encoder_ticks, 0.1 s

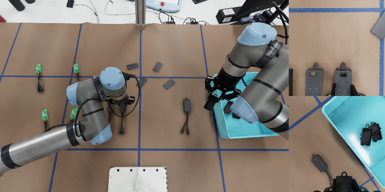R joints 49 -70 112 -109 132 81, 412 -333 174, -26 1 -97, -58 -80 14, 35. L joints -28 -132 -85 -95 -108 -69, 427 83 32, 0 0 -100, -4 -100 0, 34. Camera 193 -21 796, 34 -1 -94, -1 -100 1
2603,1247,3318,812,3551,2967,35,1729,541,1078,967,816,1262,34

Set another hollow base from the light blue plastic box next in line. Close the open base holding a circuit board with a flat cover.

2603,1247,3318,812,3551,2967,0,1730,540,1083,963,817,1261,0
